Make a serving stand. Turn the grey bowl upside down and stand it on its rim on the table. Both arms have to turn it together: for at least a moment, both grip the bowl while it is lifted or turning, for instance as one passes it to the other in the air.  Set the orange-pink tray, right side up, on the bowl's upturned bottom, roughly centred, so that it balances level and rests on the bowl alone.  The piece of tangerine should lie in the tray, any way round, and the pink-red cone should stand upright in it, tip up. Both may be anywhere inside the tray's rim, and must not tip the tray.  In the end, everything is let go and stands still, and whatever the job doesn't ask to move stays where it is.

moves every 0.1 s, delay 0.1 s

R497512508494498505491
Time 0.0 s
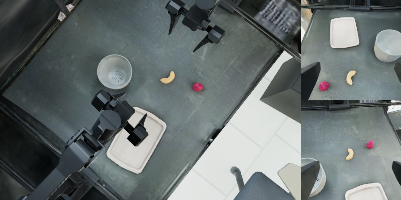C584 R485777276553564556571502430086 L521776323455563437419502559086

R495525516488495510491
R492539525482493516485
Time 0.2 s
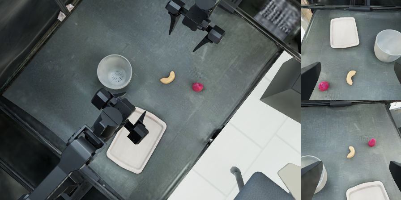C584 R484780279548569554573502432076 L521776323455563437419502559086

R490547530479491519490
R489551533477490521480
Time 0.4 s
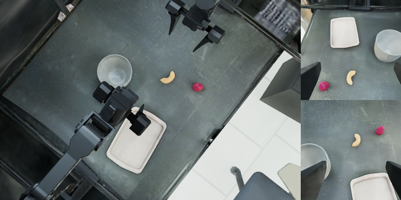C584 R482791286533584544577503436056 L521776323455563437419502559086

R489550533476490520495
R489548532476490520486
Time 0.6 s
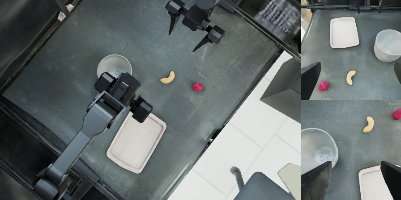C584 R480802292517594531581505441043 L521776323455563437419502559086

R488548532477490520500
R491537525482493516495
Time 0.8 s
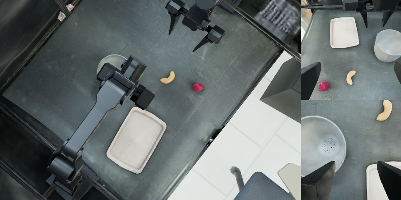C584 R478811299501599516584508446037 L521776323455563437419502559086

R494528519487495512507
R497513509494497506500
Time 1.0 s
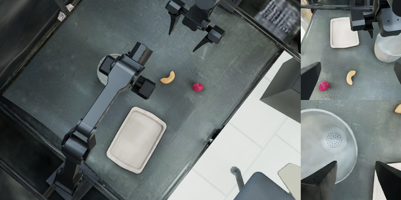C584 R477818303492599506585511448045 L521776323455563437419502559086

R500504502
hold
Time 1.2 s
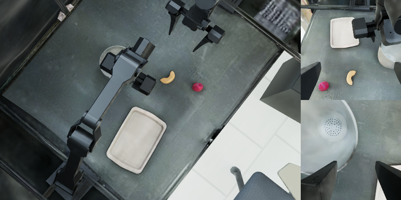C584 R476819303489599505585512449045 L521776323455563437419502559086

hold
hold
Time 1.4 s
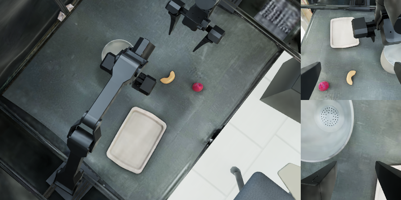C584 R476819303489599505585512449045 L521776323455563437419502559086

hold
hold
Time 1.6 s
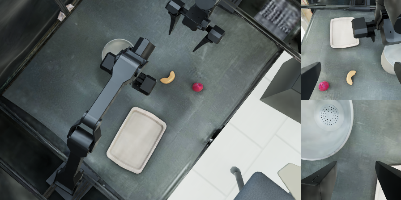C584 R476819303489599505585512449045 L521776323455563437419502559086

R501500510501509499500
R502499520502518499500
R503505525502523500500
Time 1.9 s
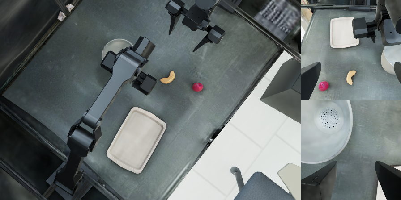C584 R477819307491599507579511439045 L521776323455563437419502559086

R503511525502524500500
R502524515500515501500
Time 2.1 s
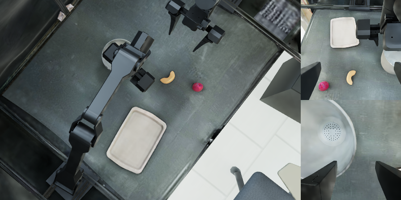C584 R478821312492599509568512428045 L521776323455563437419502559086

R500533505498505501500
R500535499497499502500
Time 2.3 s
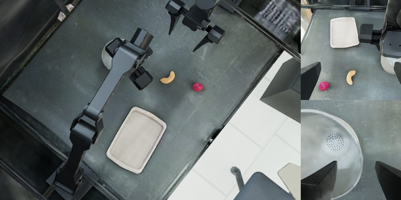C584 R478827314492599509564512424045 L521776323455563437419502559086

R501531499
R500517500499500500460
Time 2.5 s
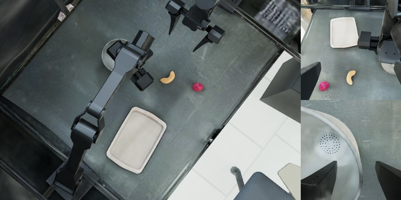C584 R478832313491599507564511424045 L521776323455563437419502559086

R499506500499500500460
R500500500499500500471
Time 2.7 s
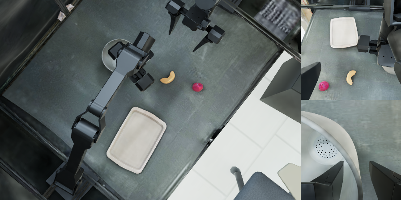C584 R478835314491599507565511424008 L521776323455563437419502559086

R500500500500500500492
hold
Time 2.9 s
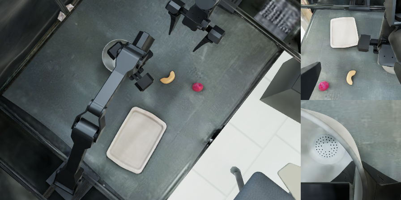C584 R478835313491599506565510424004 L521776323455563437419502559086

hold
hold
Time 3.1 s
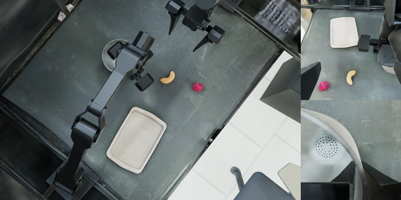C584 R478835313491599507565511424004 L521776323455563437419502559086

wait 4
R500486499501500499497 L496502501498501502500
R500471499502500498497 L492505501495502504500
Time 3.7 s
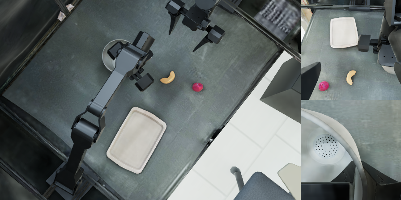C584 R478834313492599507565511424004 L521776323455562436420502560086

R503467497509500490497 L488508502492503507500
R506471495516500483497 L486510502491504509500
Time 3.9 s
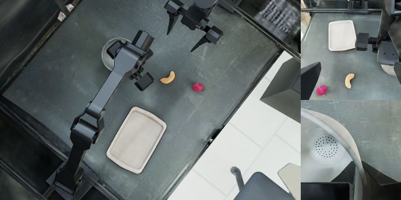C584 R478828313494599510565511425004 L519778323452558435421502561086

R507479494519500479497 L484511503490504510500
R507482494519500479497 L483511504489504511500
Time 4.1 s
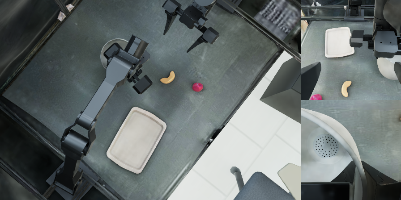C584 R480822311511596524567510426004 L515781323445549432423501563086

R506483494519500479497 L482511504489504511500
R506483494519500480497 L483511503489504511500
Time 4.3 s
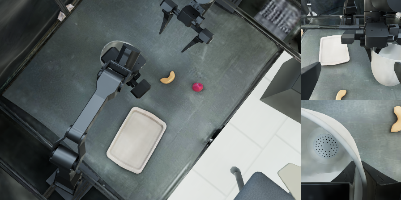C584 R481819310525590536568510427004 L511783324439539431425500566086

R506482493520499479497 L483511503489504510500
R506482493519499479497 L483511503488504510500
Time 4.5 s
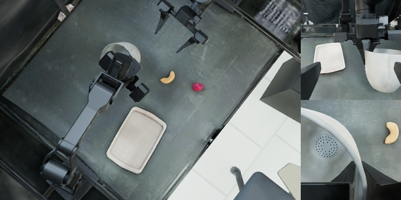C584 R482816308537580547570510429004 L508785325435529430426499568086

R506482493519500479497 L483511504488504511500
R505481493519500479497 L483512504489504511500
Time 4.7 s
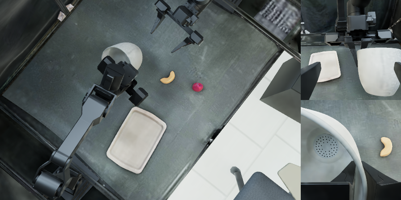C584 R483813307548567557572508431004 L504788326431518430429500570086

R506481493520500479497 L485511503490504509500
R505482493519500480497 L486510503491504508500
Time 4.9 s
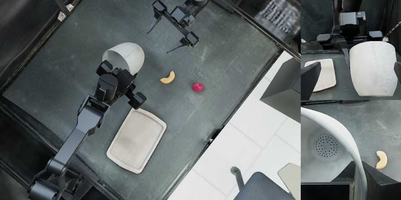C584 R484809306557551565573506432004 L501790326428508431430499572086

R505481492519500479497 L489508502493503507500
R505481491519500479497 L492506502495502505500
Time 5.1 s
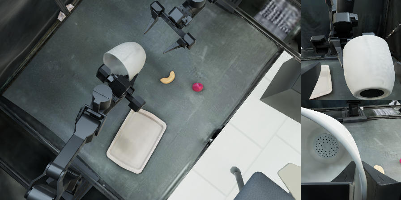C584 R485807305561538569574505433004 L499791326427502432432500573086

R505481491519500479497 L496503501497501502500
R505480492519500479497
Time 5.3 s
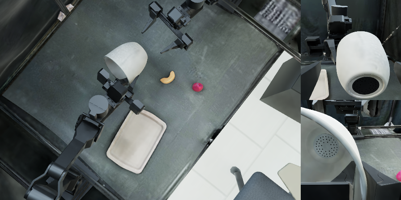C584 R487802303566514574574502433004 L498792327426497433433500574086

R504485493516500483497
R503487494513499487497
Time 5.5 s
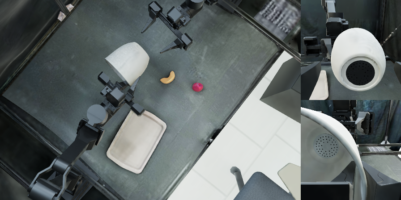C584 R487799301567500574574500433004 L498792327426497433433500574086

R501494497506499493497
R500498500
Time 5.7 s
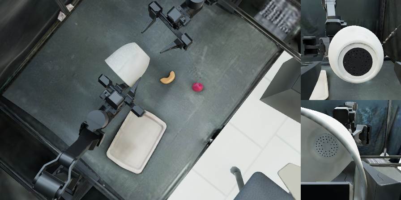C584 R488796300566488574575499434004 L498792327426497433433500574086

R499501501
hold
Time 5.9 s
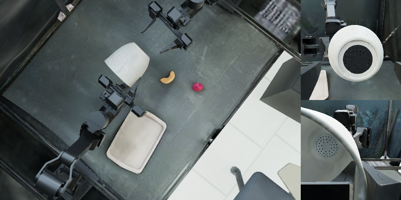C584 R488797301565488575575498434004 L498792327426497433433500574086

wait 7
L491503493500498501500
L481507487500496501500
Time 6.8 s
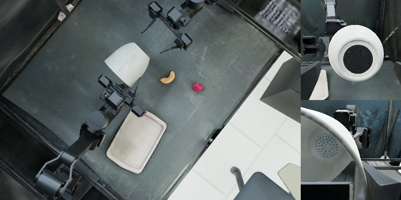C584 R488797301565488575575498434004 L496793326426498433433500574086

L480506484500497501500
L482504485
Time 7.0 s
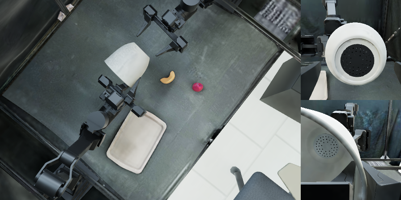C584 R488797301565488575575498434004 L492794323429497430430500572086

L487502488
L491500491
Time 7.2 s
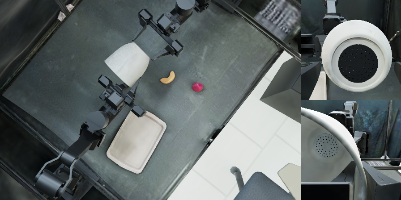C584 R488797301565488575575498434004 L489795320428497430430500572086

L496500496500499500488
L499500498500499500488
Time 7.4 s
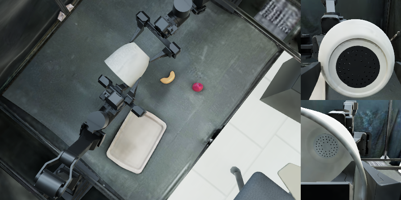C584 R488797301565488575575498434004 L488795320428497430430500572085

L500500500500500500490
L500501500500500500492
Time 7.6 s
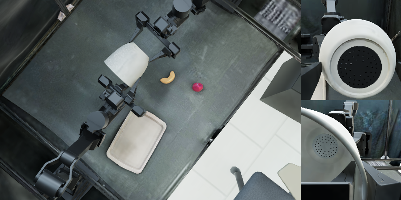C584 R488797301565488575575498434004 L488795319429497430430500571083

L499500500500500500492
L500500500500500500492
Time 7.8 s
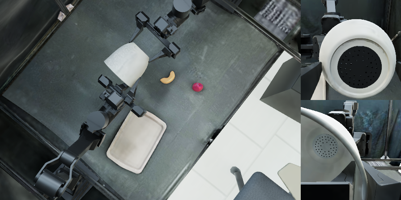C584 R488797301565488575575498434004 L488795319429497430430500571083

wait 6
R500500500500500500525
R499501501500500500525
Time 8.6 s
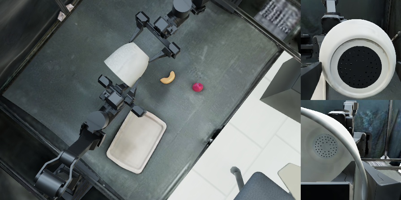C584 R488797301565488575575498434007 L488795319429497430430500571083

R499500501500500500521
hold
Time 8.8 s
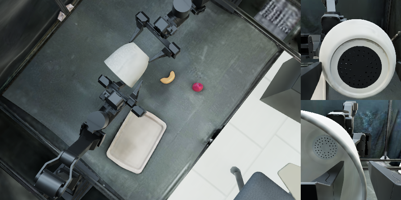C584 R488796301566488574575499434030 L488795319429497430430500571083

hold
hold
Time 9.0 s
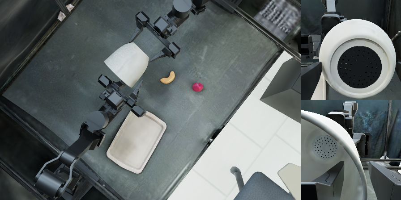C584 R488796301566488574575499434028 L488795319429497430430500571083

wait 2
R490503488
R480505477
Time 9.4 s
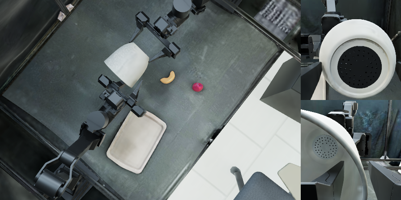C584 R486797299565488575575499434028 L488795319429497430430500571083

R470509463499500501500
R464511455497500502500
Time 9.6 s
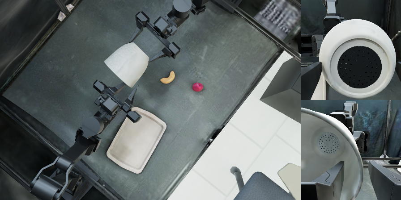C584 R480798293565488575575499434028 L488795319429497430430500571083

R471512459493500505500 L496505500505501494504
R481513467490500507500 L493509499511501488500
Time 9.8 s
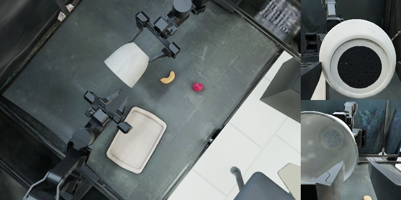C584 R475799286566490575575499434028 L488796319429498430430500571083

R491512475488499508500 L491512499516502482500
R496511480488498508500 L490515499519502480500
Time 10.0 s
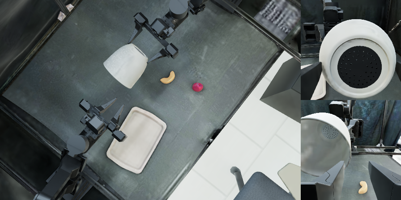C584 R471802279566503575575497434028 L486799319429517432431502572083

R499511481486498510500 L490515500520502479500
R498513480484498511500 L490516500520503478500
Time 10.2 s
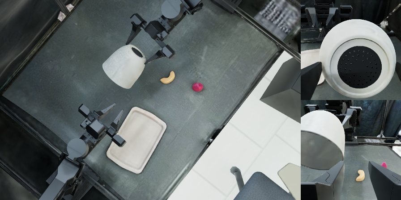C584 R471804276564511576576496436028 L485801319431532435432502573083

R499515476480498513500 L491517500520503478500
R499517473477498515500 L491517500520503479500
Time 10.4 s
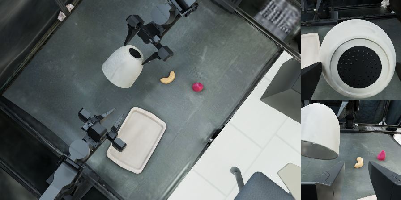C584 R470807270561529573578496437028 L482805320438555445434501575083

R498519469474497518500 L491517500519502478500
R497521466473497519500 L491517500519502478500
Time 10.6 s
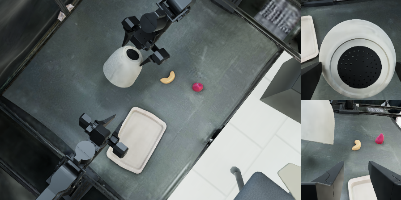C584 R470811264555549567579495439028 L481809319447571454435501576083

R497522464472496519500 L491517501520503478500
R497522464471496520500 L491517501520502479500
